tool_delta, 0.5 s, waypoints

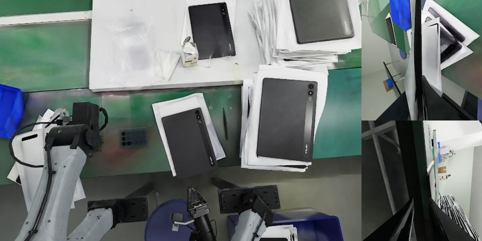R 38 792 -99, -33 19 93, 9 -97 22, 30. L -357 632 30, -73 67 -10, 66 74 15, 7. Camera 766, 0 98 20, 100 0 0

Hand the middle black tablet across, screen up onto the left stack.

R470514502497487486499 L501469526538505495493
